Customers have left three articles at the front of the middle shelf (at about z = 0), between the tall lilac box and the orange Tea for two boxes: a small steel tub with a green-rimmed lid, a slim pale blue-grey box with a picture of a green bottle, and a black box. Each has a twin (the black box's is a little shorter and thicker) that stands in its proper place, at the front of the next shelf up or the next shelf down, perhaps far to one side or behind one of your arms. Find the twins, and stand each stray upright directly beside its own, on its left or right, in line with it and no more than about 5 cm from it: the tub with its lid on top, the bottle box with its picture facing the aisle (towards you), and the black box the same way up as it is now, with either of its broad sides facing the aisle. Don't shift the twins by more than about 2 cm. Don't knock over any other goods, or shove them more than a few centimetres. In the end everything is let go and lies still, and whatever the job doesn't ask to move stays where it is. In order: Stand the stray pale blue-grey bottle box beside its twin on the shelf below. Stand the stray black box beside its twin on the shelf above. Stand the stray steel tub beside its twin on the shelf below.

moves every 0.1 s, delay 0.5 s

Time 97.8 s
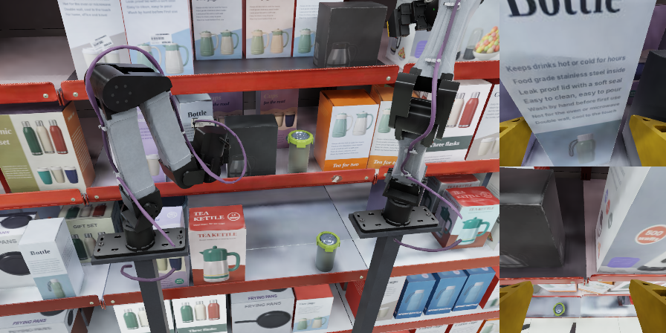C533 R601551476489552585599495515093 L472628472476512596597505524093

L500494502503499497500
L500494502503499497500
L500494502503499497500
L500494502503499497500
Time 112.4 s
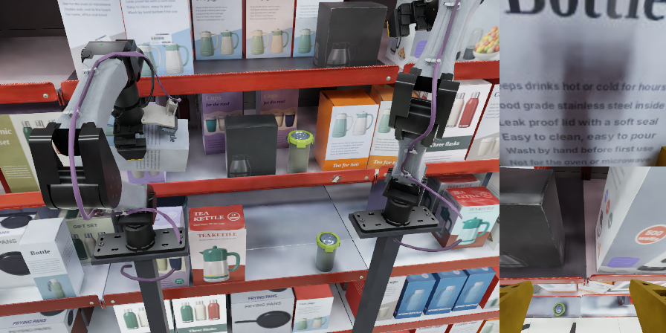C533 R602551476489552585599495515093 L437606436490591540516541410081

L470515488486492497490
L469518489488490495490
L475515491490492495490
L477520491491491492490
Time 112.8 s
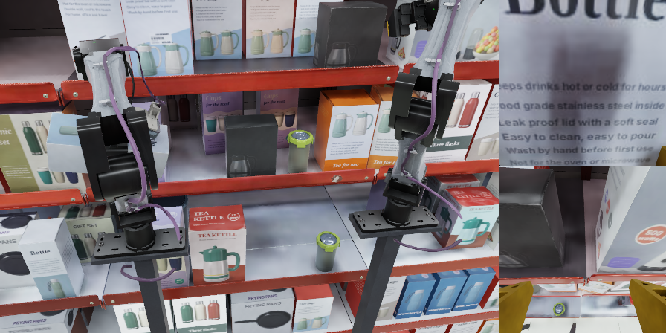C533 R602551476489552585599495515093 L425607432479594528525533409081

L477524489492490490490
L483521489493491490490
L484526487493490488490
L486531487494489485490
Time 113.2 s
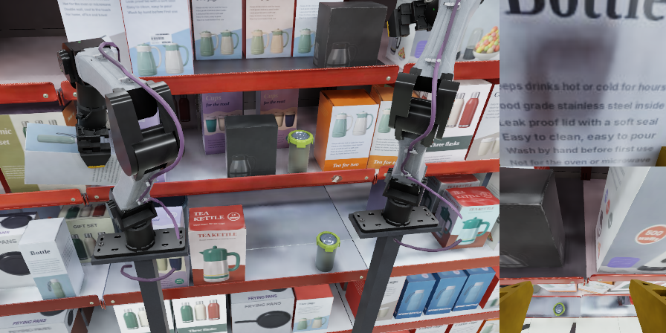C533 R602551476489552585599495515093 L413611429477596514541523412081

L491528487495491486490
L492533485495490485490
L495536484496488483490
L500534484496490483490
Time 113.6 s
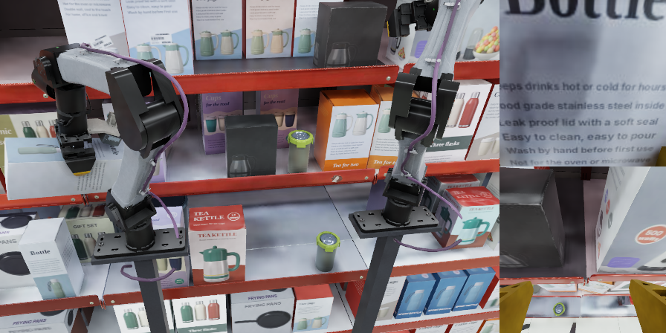C533 R602551476489552585599495515093 L405615427481598507554517417081

L502539483497488481490
L504541483499487480490
L509536485499489481490
L511540484499488480490
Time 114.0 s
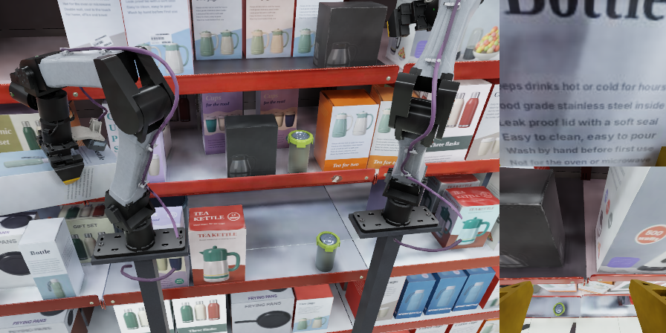C533 R602551476489552585599495515093 L396621423486599504567512427081

L513541484500486479490
L516536485500487480490
L519541484501486478490
L522542485503485478490
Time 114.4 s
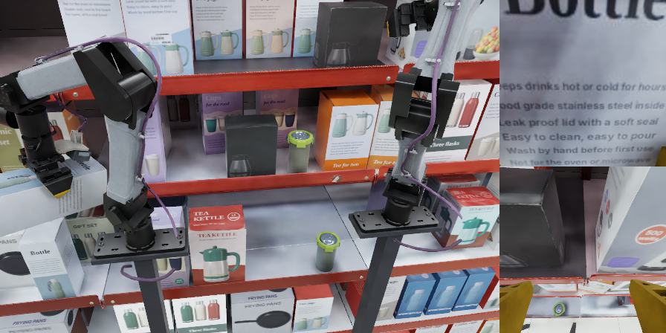C533 R602551476489552585599495515093 L389630418495600502578505438081

L525536488503487479490
L529540487504486477490
L532541489506485476490
L532535492505487477490
